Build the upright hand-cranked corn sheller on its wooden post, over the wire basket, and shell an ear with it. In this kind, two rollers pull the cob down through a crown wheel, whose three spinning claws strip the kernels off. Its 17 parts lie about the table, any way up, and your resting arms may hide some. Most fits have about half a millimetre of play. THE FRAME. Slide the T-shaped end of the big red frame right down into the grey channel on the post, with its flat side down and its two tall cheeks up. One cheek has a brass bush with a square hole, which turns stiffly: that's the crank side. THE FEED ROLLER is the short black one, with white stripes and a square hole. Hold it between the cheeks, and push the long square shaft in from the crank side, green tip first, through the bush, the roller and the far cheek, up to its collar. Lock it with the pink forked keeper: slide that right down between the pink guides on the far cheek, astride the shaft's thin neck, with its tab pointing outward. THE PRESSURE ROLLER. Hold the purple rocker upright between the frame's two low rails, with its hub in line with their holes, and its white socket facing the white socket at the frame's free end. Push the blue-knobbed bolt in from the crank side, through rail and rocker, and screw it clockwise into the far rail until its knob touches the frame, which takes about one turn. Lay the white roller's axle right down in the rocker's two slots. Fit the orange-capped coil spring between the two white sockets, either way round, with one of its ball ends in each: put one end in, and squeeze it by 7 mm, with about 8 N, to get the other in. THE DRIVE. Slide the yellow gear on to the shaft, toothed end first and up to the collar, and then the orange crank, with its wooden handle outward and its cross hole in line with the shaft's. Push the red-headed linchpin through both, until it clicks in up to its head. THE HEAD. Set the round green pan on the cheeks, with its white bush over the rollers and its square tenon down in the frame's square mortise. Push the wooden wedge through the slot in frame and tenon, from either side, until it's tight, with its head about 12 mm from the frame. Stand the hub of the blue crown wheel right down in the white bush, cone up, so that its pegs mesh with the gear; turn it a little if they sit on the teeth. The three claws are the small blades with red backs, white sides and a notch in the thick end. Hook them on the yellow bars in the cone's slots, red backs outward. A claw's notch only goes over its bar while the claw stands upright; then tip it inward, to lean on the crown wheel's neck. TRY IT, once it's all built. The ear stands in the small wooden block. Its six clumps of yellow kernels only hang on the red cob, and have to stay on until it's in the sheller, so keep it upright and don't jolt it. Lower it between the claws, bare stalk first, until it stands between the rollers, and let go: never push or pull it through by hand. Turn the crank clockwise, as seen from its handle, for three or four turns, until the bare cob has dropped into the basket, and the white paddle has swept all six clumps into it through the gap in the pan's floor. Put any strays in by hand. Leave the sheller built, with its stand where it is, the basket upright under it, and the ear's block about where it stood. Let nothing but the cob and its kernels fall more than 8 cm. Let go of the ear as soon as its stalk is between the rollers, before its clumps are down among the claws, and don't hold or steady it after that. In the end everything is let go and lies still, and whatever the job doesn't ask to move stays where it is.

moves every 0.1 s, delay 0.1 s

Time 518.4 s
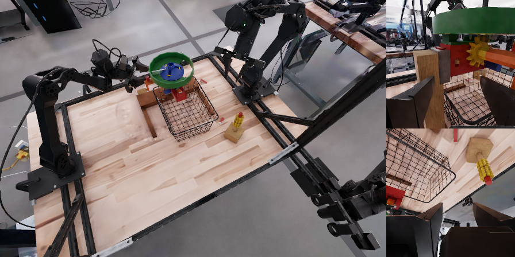C560 R535625376474583450589500454037 L455643404600497493493501400058

R492548495
R494552497
R497555498
R500556499
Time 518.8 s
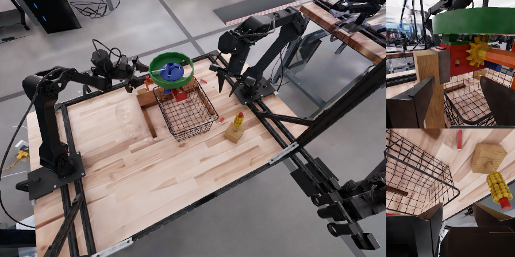C560 R533645375474583450589500454037 L455643404600497493493501400058

R503556501
R506554503
R508551505
R509546506
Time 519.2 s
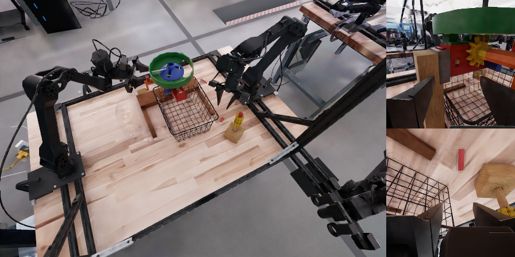C560 R534664376474583450589500454037 L455643404600497493493501400058

R509539506
R509532505
R507524504
R505514503
